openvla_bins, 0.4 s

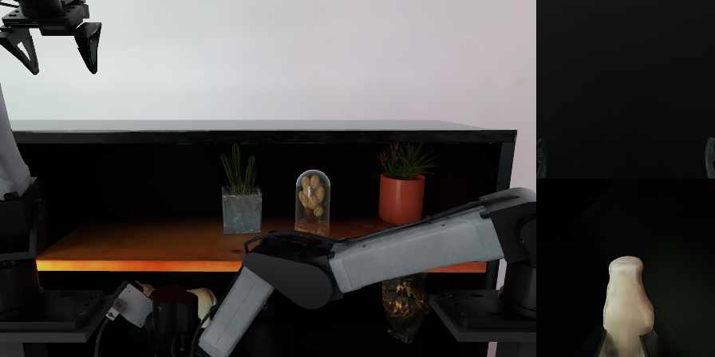R -246 247 809, -46 -24 86, 60 -79 10, 18. L -351 -194 660, 1 76 65, 100 0 -1, 98. Camera 494, 0 -98 -22

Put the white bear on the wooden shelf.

125 105 114 131 130 143 0 128 128 128 128 128 128 255
